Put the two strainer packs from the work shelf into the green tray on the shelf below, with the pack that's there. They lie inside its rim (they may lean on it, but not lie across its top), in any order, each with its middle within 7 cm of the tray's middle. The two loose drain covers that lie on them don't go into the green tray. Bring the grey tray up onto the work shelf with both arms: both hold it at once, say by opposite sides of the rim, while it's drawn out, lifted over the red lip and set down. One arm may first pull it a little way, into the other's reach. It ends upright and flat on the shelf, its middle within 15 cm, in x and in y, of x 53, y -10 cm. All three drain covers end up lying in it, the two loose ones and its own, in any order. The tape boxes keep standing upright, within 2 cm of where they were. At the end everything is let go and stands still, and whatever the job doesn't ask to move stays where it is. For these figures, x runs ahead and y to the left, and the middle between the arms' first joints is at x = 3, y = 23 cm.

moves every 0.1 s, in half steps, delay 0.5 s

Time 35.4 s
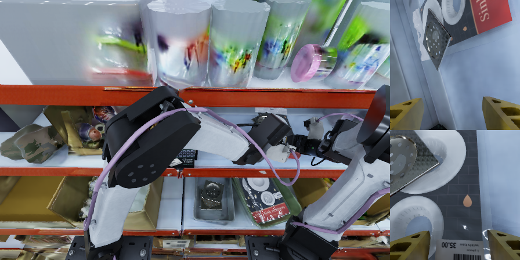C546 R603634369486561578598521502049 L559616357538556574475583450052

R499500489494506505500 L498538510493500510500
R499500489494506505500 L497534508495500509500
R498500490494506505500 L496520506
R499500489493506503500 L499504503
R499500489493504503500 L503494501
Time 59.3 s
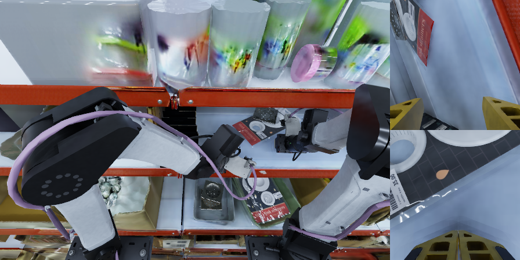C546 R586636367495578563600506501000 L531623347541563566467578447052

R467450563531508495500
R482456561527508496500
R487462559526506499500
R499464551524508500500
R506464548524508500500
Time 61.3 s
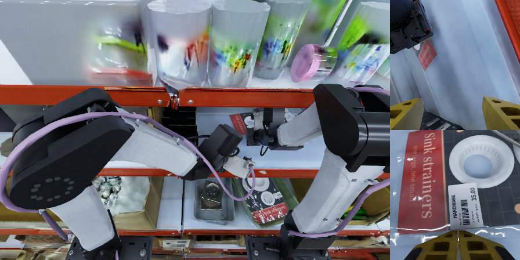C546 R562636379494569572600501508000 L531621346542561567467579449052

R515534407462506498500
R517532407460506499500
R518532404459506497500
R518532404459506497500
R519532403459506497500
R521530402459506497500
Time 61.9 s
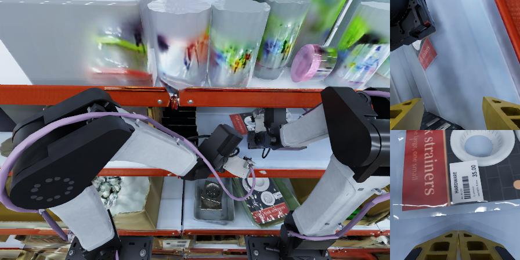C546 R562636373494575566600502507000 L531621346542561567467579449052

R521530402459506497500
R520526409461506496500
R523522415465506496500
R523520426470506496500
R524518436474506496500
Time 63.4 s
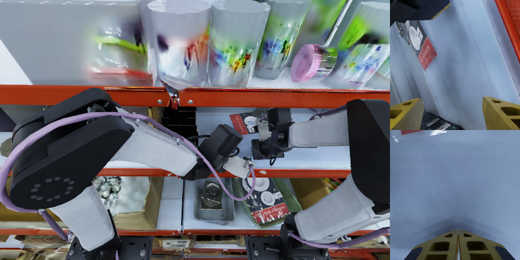C546 R563636356494588546600503507000 L531621346542561567467579449052

R519516460485506496500
R519516460485506496500
R519516460485506496500
R500500500500500500500
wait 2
R506500499
R508488503506504499500
R508474507513506499500
R509438533535506499500
R508400560558506497500
R508374589581506498500
R507346626601508500500
R508362628599508501500
R509382617589508503500
R510418590567508502500
R511444567549508502500
R511436559543508502500
R511422559542506501500
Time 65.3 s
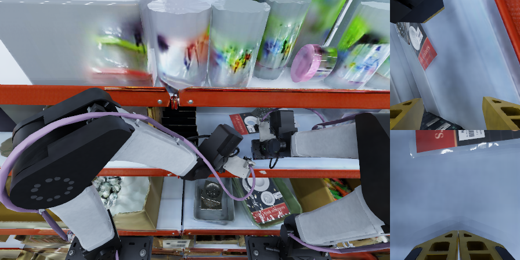C546 R562632358493579561600502508000 L531621346542561567467579449052

R511412559542506501500
R512414556542506501500
R512416554539506500500
R513418551538506500500
R511424548536506501500
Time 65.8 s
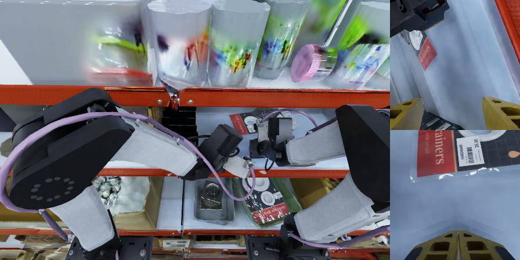C546 R561634363493570571600502508000 L531621346542561567467579449052

R511430543531506501500
R508442536526504499500
R507458525518504501500
R506476517511502499500
R503490507
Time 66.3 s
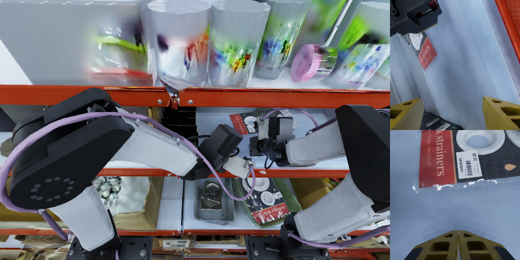C546 R561631365493566575600502508000 L531621346542561567467579449052

hold
hold
R499504498
R499504498
R501504497
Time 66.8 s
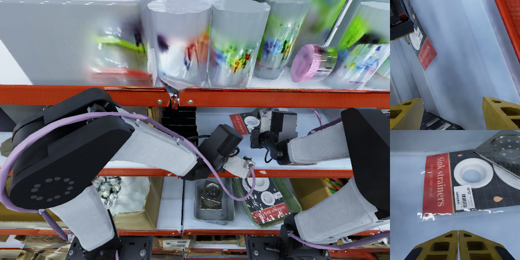C546 R562623370495556582600501506000 L531621346542561567467579449052

R499504498
hold
R499504498
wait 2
R496502511502498499500
R491498524504496500500
R486506542504494500500
R480512553504494500500
R477518559504492500500
R470518560504490500500
R474522549504492500500
R476528539503494501500
R480532523500494500500
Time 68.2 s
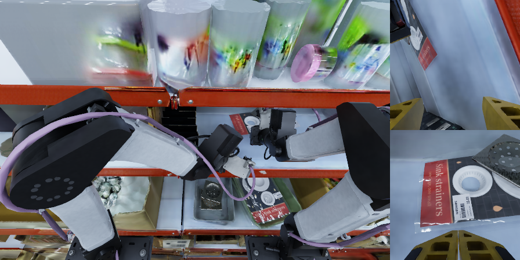C546 R562623374495555583600501506000 L531621346542561567467579449052

R484532514497494499500
R486522508
R488512508503496501500
R488514508
R489520505
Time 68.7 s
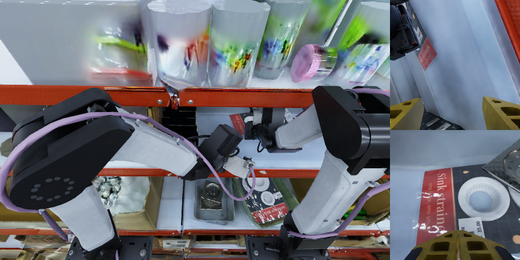C546 R560628384493555583600501508000 L531621346542561567467579449052

R487530501500496500500
R488532499497496499500
R489534496496496500500
R490538492493496499500
R488536488491496500500
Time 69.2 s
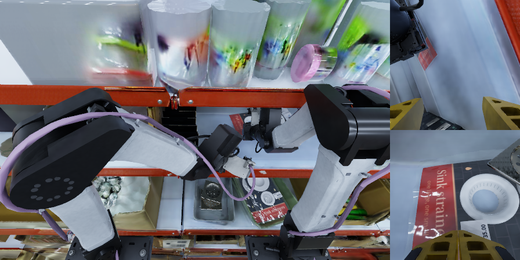C546 R559631386493556583600501508000 L531621346542561567467579449052

R489536485491496500500
R489534485489496501500
R491534484489496501500
R490540474484496499500
R490546465478496499500
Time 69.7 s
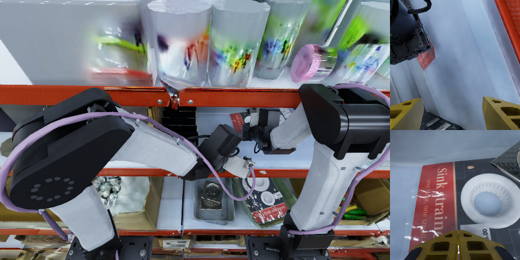C546 R559632387492554584600501508000 L531621346542561567467579449052

R493546455475496498500
R494548443471496498500
R493546433466496498500
R494548426464496499500
R495546423464496499500
R495546423466496498500
R496544420466496498500
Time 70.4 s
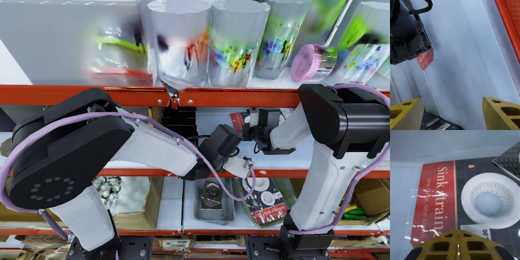C546 R559633387492554584600501509000 L531621346542561567467579449052

R498544419466496498500
R499540421468496497500
R500524432474496496500
R499522436477496497500
R501518440479496498500
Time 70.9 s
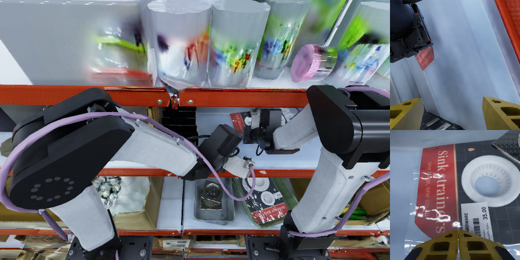C546 R559633381493561579600501508000 L531621346542561567467579449052

R501514449484498499500
R501510458488498499500
R498510468490498498500
R499510474493498499500
R501510478493498499500
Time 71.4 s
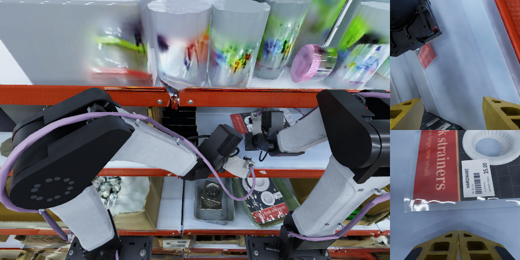C546 R559636372493570571600502509000 L531621346542561567467579449052

R500510480495498498500
R500510480495498498500
R500510480495498498500
R501510482495498498500
R500510485495498498500
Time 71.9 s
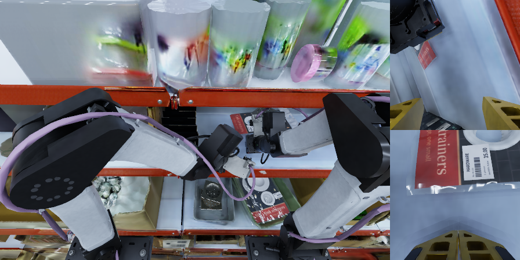C546 R559636369493573568600502509000 L531621346542561567467579449052

R499508489
R500508491
R500508491
R499508494
R499508494
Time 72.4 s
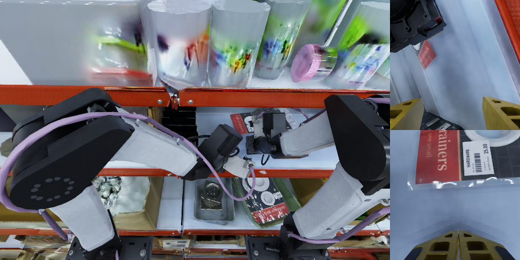C546 R560636368493573568600501509000 L531621346542561567467579449052

R499508494
R499508494
R499508494
R499508494
R499508494
R499508494
R499508494
R499508494
R499508494
R505492497502520514514
R511476499507540530506
R516460501515566552505
R520444511521584570500
R525440521527598582507
R531436534530606590506
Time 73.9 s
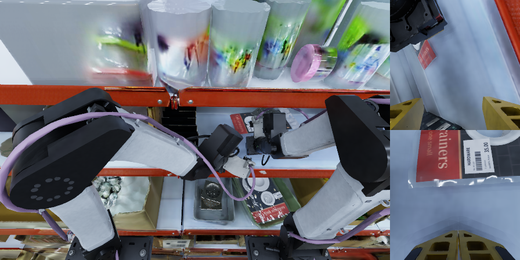C546 R560636367493573568600501509001 L531621346542561567467579449052

R533432549536610593509
R535428557541610594506
R538434564542608591507
R542440567541606589500
R540448574540598578506
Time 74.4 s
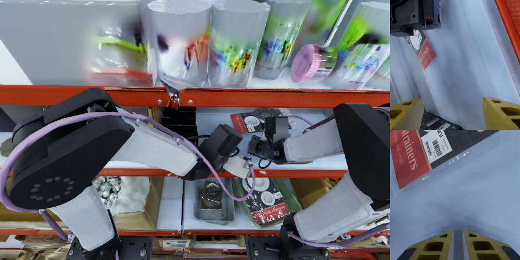C546 R562635362499573568590530469009 L531621346542561567467579449052

R541456576537590571500
R535458572535568552500
R531460563530548537500
R523460551527530521500
R519460546525520511500
